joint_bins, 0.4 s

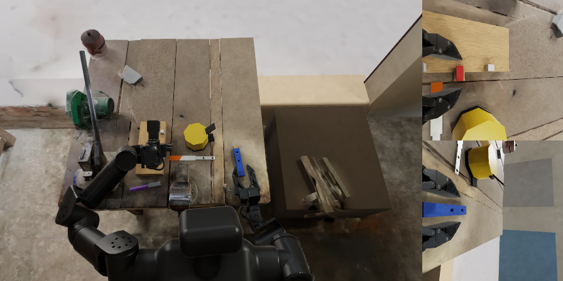R joints 34 -23 16 -130 -10 6 -18, 395 -152 100, 97 14 -21, 14 -99 0, 47. L joints -42 51 -41 -111 119 46 74, 505 208 111, 51 -1 -86, 0 -100 1, 53. Camera 17 -13 1265, 41 0 -91, -1 -100 0

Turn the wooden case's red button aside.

128 128 128 128 128 128 128 114 125 127 122 134 121 126 120 128
